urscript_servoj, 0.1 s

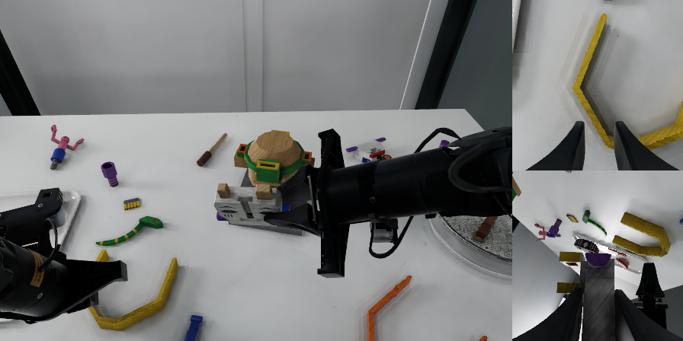R joints 20 87 -43 87 40 37, 289 -44 164, 30 79 -53, -92 10 -38, 20. L joints -25 78 -28 16 24 -53, 238 209 56, 36 -3 -93, 22 -97 12, 21. Camera -2 -21 470, 76 1 -65, 0 -100 -1
servoj([0.3540, 1.5135, -0.7451, 1.5144, 0.7065, 0.6511]) # right
rq_move(204) # right
servoj([-0.4411, 1.3598, -0.4894, 0.2817, 0.4137, -0.9304]) # left
rq_move(201) # left

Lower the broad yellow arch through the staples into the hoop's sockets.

rq_move(255) # right
servoj([-0.4578, 1.2810, -0.3853, 0.4609, 0.2562, -0.9299]) # left
rq_move(199) # left
